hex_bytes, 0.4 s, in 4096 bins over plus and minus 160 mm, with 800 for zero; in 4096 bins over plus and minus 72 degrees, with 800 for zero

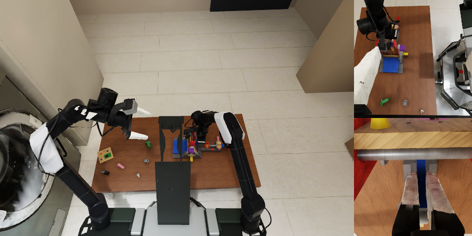R 115 1078 570, -8 100 0, 4 0 100, 10. L -133 640 411, 89 46 1, 1 0 -100, 101. Camera 1455, -2 82 57, 100 2 0

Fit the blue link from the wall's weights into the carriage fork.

7FF7FD82F7FC80F802FFF800800800800800800000
